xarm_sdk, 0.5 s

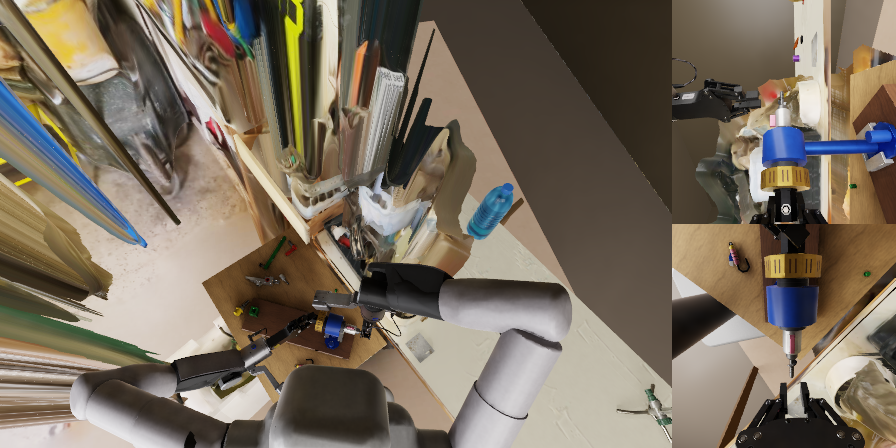R 288 -68 147, -6 -3 -100, 97 -23 -5, 14. L 318 87 99, 58 -81 -1, -1 1 -100, 24. Camera 37 12 1202, 47 2 -88, 5 -100 1
right.set_servo_cartesian([287.9, -68.3, 147.4, -177.0, 2.2, 76.6])
right.set_gripper_position(173)
left.set_servo_cartesian([317.9, 86.8, 99.3, -90.4, -0.1, -144.2])
left.set_gripper_position(290)

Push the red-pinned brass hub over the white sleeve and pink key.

right.set_servo_cartesian([286.4, -70.4, 149.0, -177.0, 1.9, 76.6])
right.set_gripper_position(171)
left.set_servo_cartesian([317.9, 86.8, 99.3, -90.3, -0.1, -144.2])
left.set_gripper_position(0)
